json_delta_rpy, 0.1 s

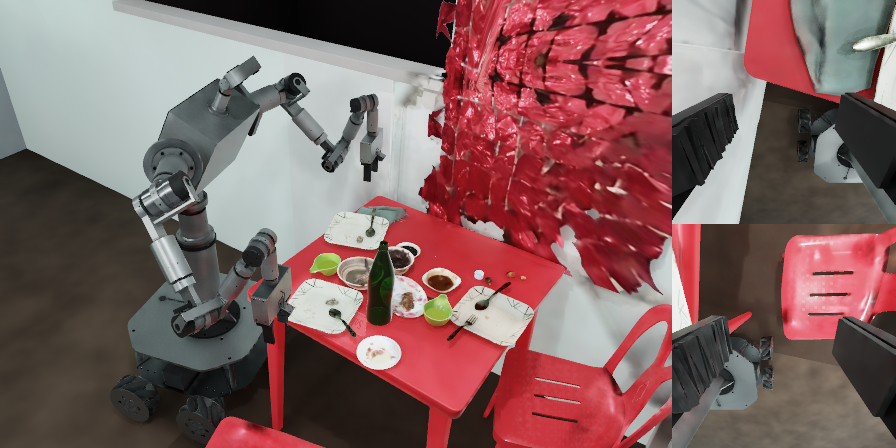R 355 -453 136, 2 1 -100, -1 -100 -1, 72. L 345 442 133, 0 0 -100, -3 -100 -1, 72. Camera 893 -1480 1259, -28 78 -56, 94 34 0

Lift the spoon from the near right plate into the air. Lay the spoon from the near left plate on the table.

{"right": {"position": {"x": 8.5, "y": 7.7, "z": -2.7}, "rotation": {"roll": 0.5, "pitch": -1.4, "yaw": -2.0}, "grip": 0.44}, "left": {"position": {"x": 2.2, "y": -6.5, "z": -2.7}, "rotation": {"roll": 0.9, "pitch": 0.5, "yaw": -3.2}, "grip": 0.45}}
